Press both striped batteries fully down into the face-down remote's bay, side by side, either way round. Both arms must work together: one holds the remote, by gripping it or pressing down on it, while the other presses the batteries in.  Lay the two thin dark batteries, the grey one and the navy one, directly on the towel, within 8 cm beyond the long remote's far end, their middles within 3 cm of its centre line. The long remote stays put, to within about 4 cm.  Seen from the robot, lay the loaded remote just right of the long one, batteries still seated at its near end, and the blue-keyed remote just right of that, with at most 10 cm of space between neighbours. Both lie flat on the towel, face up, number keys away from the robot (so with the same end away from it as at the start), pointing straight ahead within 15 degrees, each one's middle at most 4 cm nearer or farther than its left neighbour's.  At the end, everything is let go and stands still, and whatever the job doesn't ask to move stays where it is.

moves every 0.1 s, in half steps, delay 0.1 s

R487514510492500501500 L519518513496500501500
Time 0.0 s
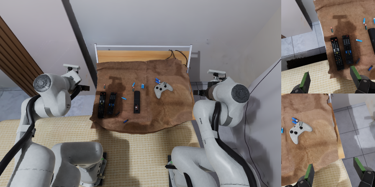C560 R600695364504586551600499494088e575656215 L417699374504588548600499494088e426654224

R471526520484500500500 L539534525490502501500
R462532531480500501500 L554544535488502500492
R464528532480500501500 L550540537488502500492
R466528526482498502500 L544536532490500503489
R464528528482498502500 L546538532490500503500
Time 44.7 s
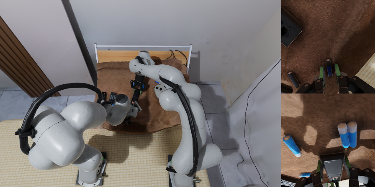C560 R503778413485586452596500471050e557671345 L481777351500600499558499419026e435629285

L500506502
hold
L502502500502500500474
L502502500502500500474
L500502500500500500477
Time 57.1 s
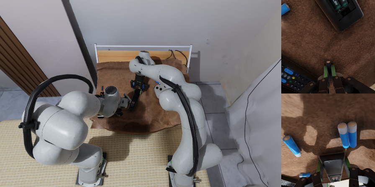C560 R503778413485586452596500471050e557671345 L464779366500600499568500427010e434629292

L500466498500500500490
L500450498
L502462498
L500488498
L500510500
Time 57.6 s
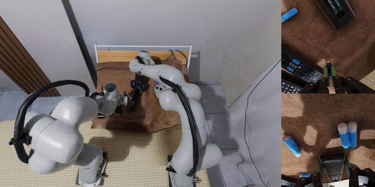C560 R503778413485586452596500471050e557671345 L464770366499600500568500427010e432628283

L502506502
hold
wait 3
L489484521500490500490
L478468544500480500490
L470470559498476500490
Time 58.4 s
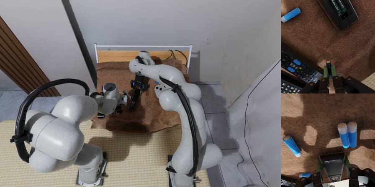C560 R503778413485586452596500471050e557671345 L462769370501600500573500432010e432628286

L471482555498476502490
L473500555500476502490
L470502561500476502490
L469502565500476502490
L469502565500476502490
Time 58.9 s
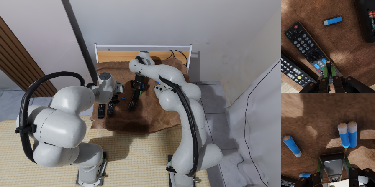C560 R503778413485586452596500471050e557671345 L456766384501600500586499448010e431629293

L470500563500476502490
L468500562500476500490
L468500562500478500490
L470502563498478502490
L472502563498476502490
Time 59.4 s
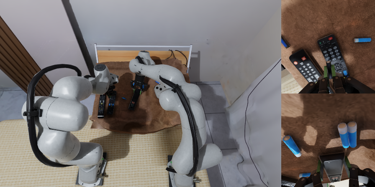C560 R503778413485586452596500471050e557671345 L447766400501600500595499468010e430631305

L469500565500476502490
L468502562500476502490
L468502560500476502490
L472506559498476500490
L475510555498476500490
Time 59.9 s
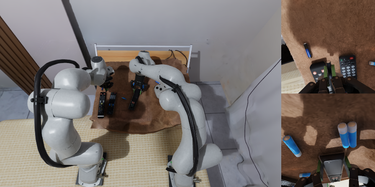C560 R503778413485586452596500471050e557671345 L440767416501600500600499490010e429636317

L480522542498484500490
L488528533500490502490
L494542515
L494546511
L497532504
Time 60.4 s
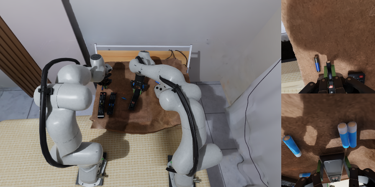C560 R503778413485586452596500471050e557671345 L436775424500600499600500501010e428641327

L497514504
L500504502
L500508500
L500510500
L500506502
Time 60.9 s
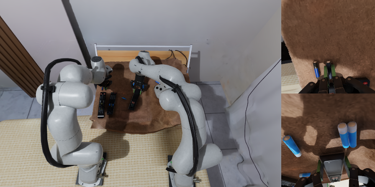C560 R503778413485586452596500471050e557671345 L436778424500600499600500501010e428642329

L500504502
L498502502500500500514
L498502502500500500508
L500502502502500500508
hold
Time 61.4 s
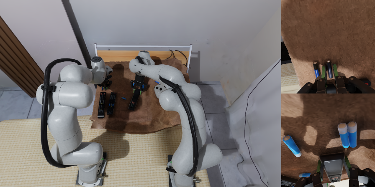C560 R503778413485586452596500471050e557671345 L435778424500600499600500501017e428642329

L500496500
L498490500
L498464500
L498444498
L500456498
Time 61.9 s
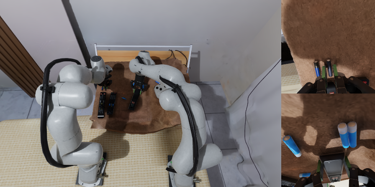C560 R503778413485586452596500471050e557671345 L435772425500600500600500501017e428641328

L503486496
L502510498
L502504500
hold
hold
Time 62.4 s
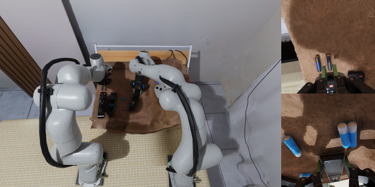C560 R503778413485586452596500471050e557671345 L435771424500600500600500501017e428640326

hold
hold
hold
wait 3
R504472501 L509484481500502500540
R508442501 L517466462500504500540
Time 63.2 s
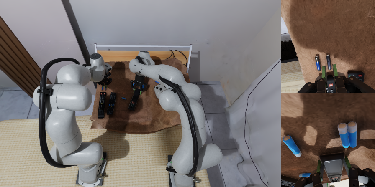C560 R503778413485586452596500471050e558670344 L436770424500600500600500501019e428639324

R513418496 L523464445500504500540
R516418488 L524476443500504500540
R514446486500498512490 L526498441498504500531
R512458485503498527490 L528500441500504500522
R514464484505498537490 L528498439500504500512
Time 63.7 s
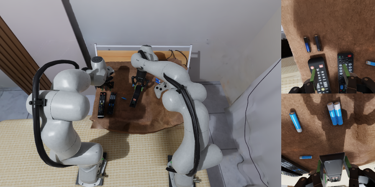C560 R505762412481586453596506473050e561662340 L442765410500600499600500497062e429634312

R515464482505496539490 L528498439
R509468481505494539490 L528502441502502500500
R507470481505494539490 L525506445502504500500
R511470481507496539490 L526514443
R515466478507496541490 L526520441500504500500
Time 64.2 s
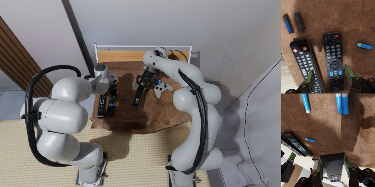C560 R509755408455577456589540478050e571653334 L449765394500600499600500493069e430630302

R506478485503498525490 L519514466
R506480487503498525490 L506504489
R500472484506494531490 L497496508
R513464478505496541490
R521464479505494541490
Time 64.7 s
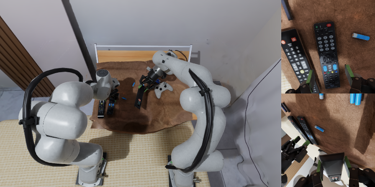C560 R512750404435564458575564483050e578649330 L451767388500600500600500492069e431630298

R511464479505494541490
R507466481505494539490
R511464479507494541490
R515466482507494541490
R515466480505494541490
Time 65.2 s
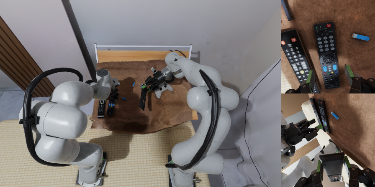C560 R516743399419540458548587491050e586649330 L451767389500600499600500492069e431630298

R513466481505494541490
R510466483505496537490
R510470487504496531490
R508472489505496525490
R503480492502496516490
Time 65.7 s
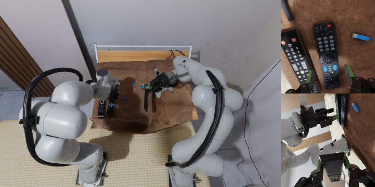C560 R519738395411515456519598497050e592652332 L451767389500600499600500492069e431630298

R503482494500498512490
R503480494502496516490
R507476493504496519490
R509480493504496519490
R509478493502498516490
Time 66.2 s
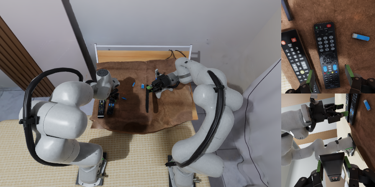C560 R520735393411505455506600499050e595655334 L451767389500600499600500492069e431630298

R503482496501498510490
R500488500
R498490500
R500490500
R502490500
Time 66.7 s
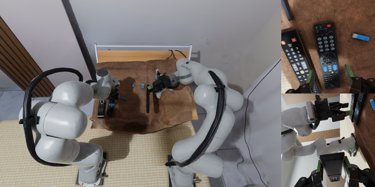C560 R521734393411500455500600500050e596656335 L451767389500600499600500492069e431630298

R502492500
R500496500
hold
hold
hold
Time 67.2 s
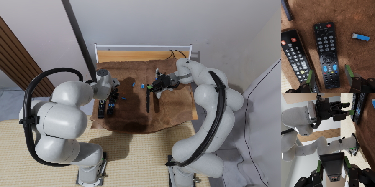C560 R521733393411500454500600500050e597656335 L451767389500600499600500492069e431630299

hold
L502520500
L504540501
L504552501
L500544500
L498524500
L498514502
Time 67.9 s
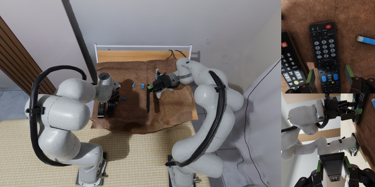C560 R521733393411500454500600500050e597656335 L452777388500600499600500492069e432632306

L500510502
L500508500
L500504500500502500483
L500502500500502500483
L500502500500500500460
